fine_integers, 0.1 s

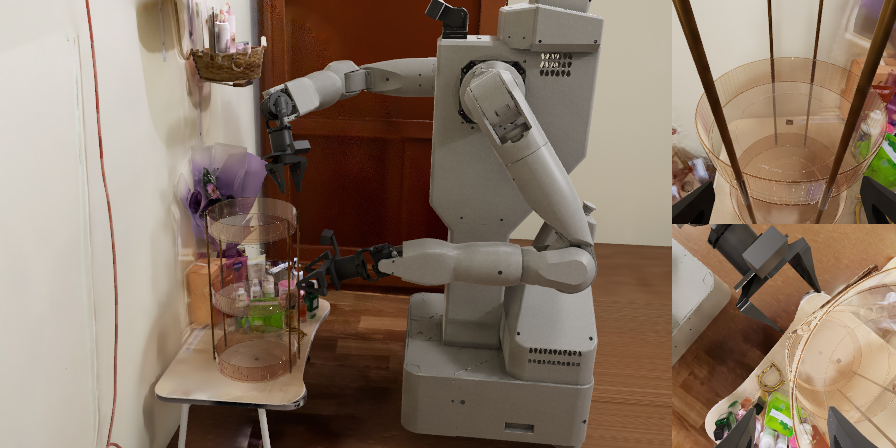R 489 208 740, -23 31 -92, 76 65 2, 44. L 438 295 536, 95 -7 -30, -7 -100 1, 89. Camera 145 1791 1233, 13 -93 -34, -99 -14 0
48885,20830,73955,-11638,-25236,-2637,4369,43830,29470,53583,24967,-745,18293,8899

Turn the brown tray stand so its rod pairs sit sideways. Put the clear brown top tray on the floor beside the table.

48840,21413,73808,-11218,-25464,-2363,4520,43830,29468,53582,24967,-745,18289,8889
